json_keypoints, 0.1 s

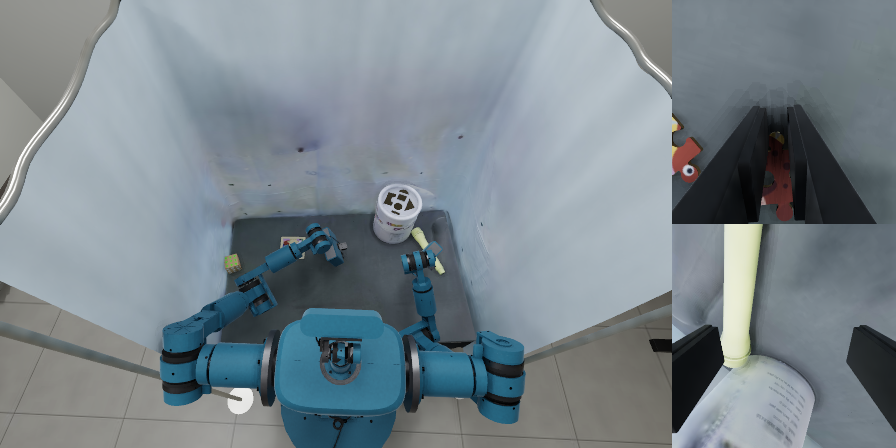R 486 -318 103, 42 -12 -90, -62 68 -39, 71. L 527 14 17, 11 -33 -94, -95 -31 0, 11. Camera -124 6 1382, 51 2 -86, 4 -100 0
{"right": {"points": [434.9, -302.7, 211.2, 514.0, -348.7, 121.1, 457.1, -286.7, 85.8]}, "left": {"points": [513.4, 54.0, 128.9, 512.0, 9.2, 16.5, 541.2, 18.8, 16.5]}}

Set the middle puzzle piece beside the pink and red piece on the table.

{"right": {"points": [497.9, -355.0, 213.8, 557.9, -393.1, 106.7, 511.5, -315.0, 92.4]}, "left": {"points": [513.2, 54.3, 134.0, 509.1, 8.6, 21.7, 543.7, 20.0, 21.7]}}
